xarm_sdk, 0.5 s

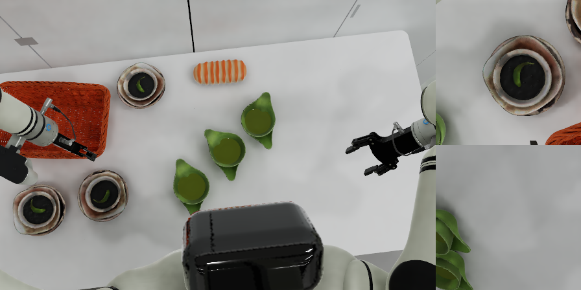R 219 -319 177, -16 60 -79, -74 -59 -30, 59. L 305 303 157, -10 -18 -98, 49 85 -21, 52. Camera 98 12 1032, 21 -2 -98, -10 -99 0
right.set_servo_cartesian([219.1, -318.9, 177.0, -159.0, 32.4, -39.8])
right.set_gripper_position(844)
left.set_servo_cartesian([304.8, 302.7, 157.4, -168.0, 0.3, 150.3])
left.set_gripper_position(734)

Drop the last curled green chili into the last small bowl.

right.set_servo_cartesian([219.1, -318.7, 177.0, -159.1, 32.5, -39.9])
right.set_gripper_position(849)
left.set_servo_cartesian([333.8, 303.4, 176.7, -168.0, 0.3, 150.3])
left.set_gripper_position(849)
